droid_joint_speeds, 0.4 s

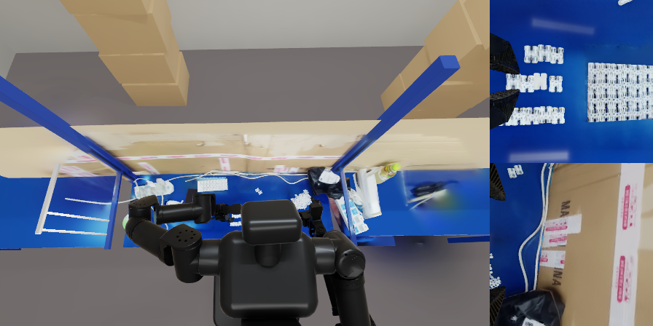R joints 59 -10 -2 -143 -6 25 3, 263 -221 183, 80 13 -59, 15 -99 -1, 95. L joints -46 56 -101 -119 23 43 -11, 203 129 16, 0 -34 -94, -100 0 0, 19. Camera 15 55 1390, 34 0 -94, -2 -100 -1

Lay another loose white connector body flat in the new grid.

[0.00, 0.00, 0.00, 0.00, 0.00, 0.00, 0.00, 0.00, -0.03, 0.02, 0.00, -0.08, 0.00, 0.06, -0.01, 0.64]
